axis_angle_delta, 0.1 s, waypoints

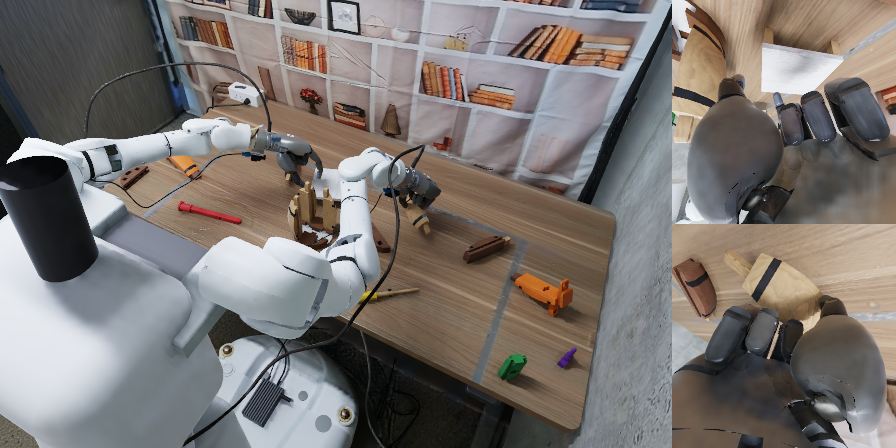R 689 -219 60, -4 2 -100, -57 82 4, 31, tips -61 -144 232, -60 -187 231, -28 -136 138, -7 -141 132, 7 -152 120. L 600 79 105, -9 -37 -93, 97 -25 0, 48, tips -69 138 222, -70 197 222, -32 148 126, -15 158 120, 5 162 111. Camera -231 -439 965, 60 31 -73, 46 -89 0

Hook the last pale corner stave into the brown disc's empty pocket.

right position: -3.6 -2.0 0.1; rotation: -0.68 -0.21 0.70 8.6; gripper: 0.0; thumb: 0.0 0.0 0.0; index: 0.0 0.0 0.0
left position: -0.1 0.1 0.3; rotation: 0.96 -0.29 0.00 5.7; gripper: 5.0; thumb: 0.0 0.1 0.0; index: 0.1 -0.2 0.0; middle: 0.0 0.0 0.0
